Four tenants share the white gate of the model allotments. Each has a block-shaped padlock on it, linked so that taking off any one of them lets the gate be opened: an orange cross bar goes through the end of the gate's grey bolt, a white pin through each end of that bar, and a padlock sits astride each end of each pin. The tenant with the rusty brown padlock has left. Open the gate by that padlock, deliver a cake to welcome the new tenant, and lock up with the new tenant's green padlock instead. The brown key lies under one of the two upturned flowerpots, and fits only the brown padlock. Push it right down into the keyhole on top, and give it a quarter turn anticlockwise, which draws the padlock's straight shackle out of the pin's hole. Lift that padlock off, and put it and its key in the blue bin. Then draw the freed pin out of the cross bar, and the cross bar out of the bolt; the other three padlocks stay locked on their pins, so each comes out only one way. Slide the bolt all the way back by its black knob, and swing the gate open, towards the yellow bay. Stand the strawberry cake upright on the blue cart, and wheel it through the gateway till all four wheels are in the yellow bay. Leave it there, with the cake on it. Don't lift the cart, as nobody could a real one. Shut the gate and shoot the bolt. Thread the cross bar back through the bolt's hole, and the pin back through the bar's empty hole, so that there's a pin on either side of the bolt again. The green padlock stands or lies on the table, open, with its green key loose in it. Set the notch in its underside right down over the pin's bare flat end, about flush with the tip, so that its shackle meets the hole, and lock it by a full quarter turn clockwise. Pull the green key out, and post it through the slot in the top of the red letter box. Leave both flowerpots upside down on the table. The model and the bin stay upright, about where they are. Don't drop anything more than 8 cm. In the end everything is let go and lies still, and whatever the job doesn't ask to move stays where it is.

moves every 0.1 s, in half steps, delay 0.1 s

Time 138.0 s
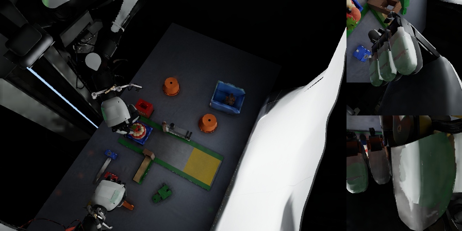C569 R443708249455587522456500410022 L460680316496600497530498405074

L484514505500486500500
L502516501503494497500
L513504500502496494500
L517496499500496494500
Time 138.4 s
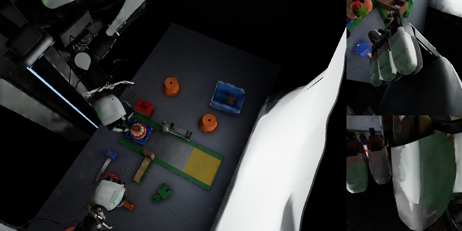C569 R443708249455587522456500410022 L454681317492600496538500408074

L519496500499496491500
L519496500499496491500
L519494500501496492500
L519494500500496494500
